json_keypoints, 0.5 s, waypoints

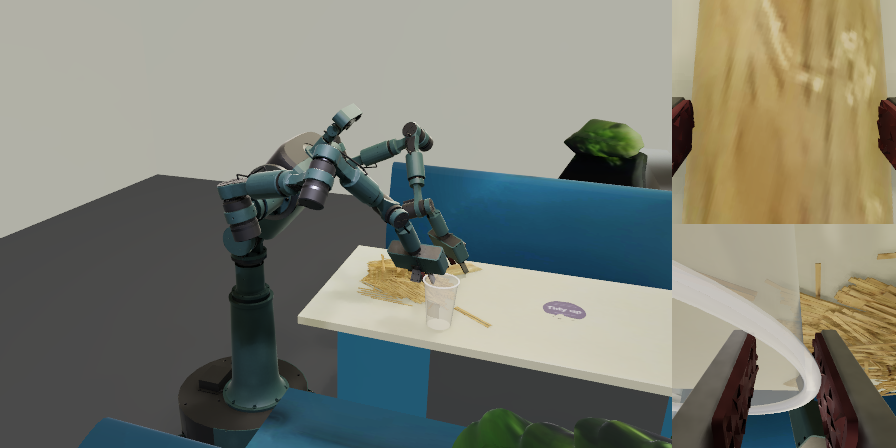R 700 -154 136, 21 54 -81, -96 26 -8, 19. L 746 236 15, 36 35 -87, 69 -73 0, 64. Base. Camera 933 -1698 865, -30 89 -34, 95 31 0
{"right": {"points": [674.4, -219.3, 233.4, 718.4, -159.1, 137.4, 680.8, -149.1, 134.4]}, "left": {"points": [702.4, 195.0, 119.0, 774.7, 205.8, 14.8, 716.6, 267.1, 15.1]}, "base": [0.0, 0.0, 0.000]}

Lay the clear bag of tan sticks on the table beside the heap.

{"right": {"points": [672.5, -219.1, 245.5, 721.4, -160.6, 149.5, 673.3, -147.9, 145.6]}, "left": {"points": [702.5, 194.9, 137.8, 773.0, 207.9, 33.7, 718.5, 265.2, 34.1]}}
